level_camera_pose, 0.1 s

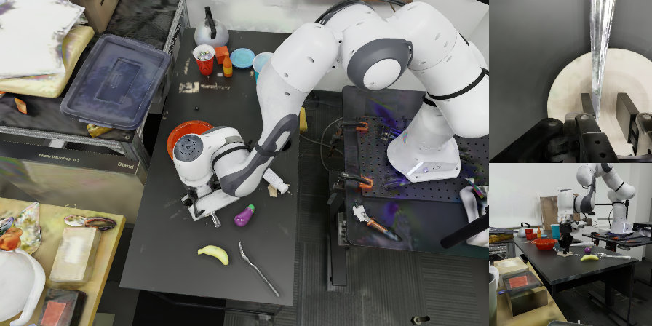R -130 1047 401, 1 100 0, -89 0 -46, 24. Camera 1064, -1 89 46, 100 1 0
R467762350501600500411500454024

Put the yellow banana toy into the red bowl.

R468761350501600500411501454024
